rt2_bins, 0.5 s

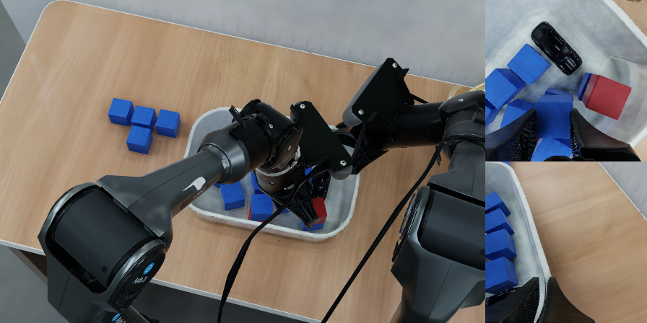R 379 -51 68, 15 66 -73, 94 -33 -11, 10. L 266 10 67, 13 -13 -98, -69 -72 0, 29. Camera -115 -28 959, 41 11 -90, 26 -97 0

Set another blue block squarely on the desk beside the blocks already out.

0 128 128 128 128 128 128 242 133 159 159 128 128 143 255
